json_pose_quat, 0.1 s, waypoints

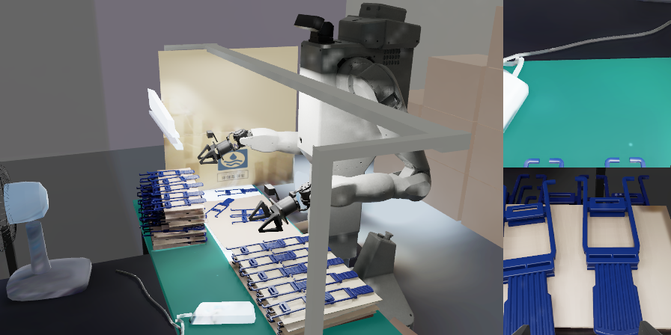R 467 -401 235, 91 -8 -41, -8 -100 1, 54. L 437 249 214, 92 1 -39, 0 -100 -2, 89. Camera 950 1645 960, -31 -89 -34, -94 33 0
{"right": {"position": [0.467, -0.401, 0.235], "rotation": [0.025, 0.840, -0.032, 0.541], "gripper": 0.054}, "left": {"position": [0.437, 0.249, 0.214], "rotation": [0.011, -0.833, 0.006, -0.554], "gripper": 0.089}}

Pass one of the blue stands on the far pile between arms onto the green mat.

{"right": {"position": [0.470, -0.415, 0.235], "rotation": [0.027, 0.839, -0.036, 0.543], "gripper": 0.053}, "left": {"position": [0.438, 0.248, 0.217]}}
